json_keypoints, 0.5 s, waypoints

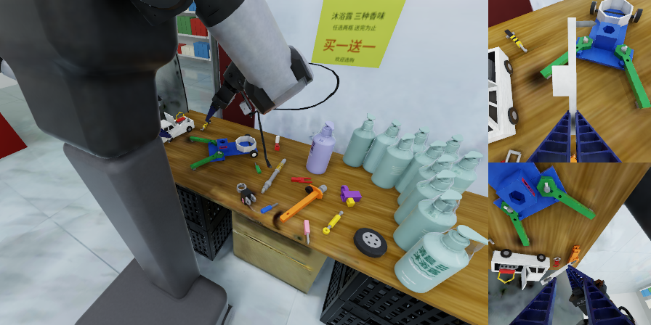R 303 -14 207, -22 47 -85, -96 -25 11, 34. L 251 159 109, 65 -39 -65, -53 -85 -2, 8. Camera -279 -440 585, 69 33 -64, 44 -90 1
{"right": {"points": [330.3, -71.2, 309.1, 329.4, -7.6, 203.8, 277.4, -21.2, 209.9]}, "left": {"points": [173.0, 205.4, 186.5, 244.1, 147.0, 108.3, 258.8, 170.4, 109.0]}}

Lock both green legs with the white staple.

{"right": {"points": [353.3, -23.8, 333.1, 327.9, 26.2, 223.9, 283.6, 34.3, 250.4]}, "left": {"points": [142.5, 140.3, 186.9, 216.9, 79.1, 114.7, 231.5, 87.8, 125.1]}}
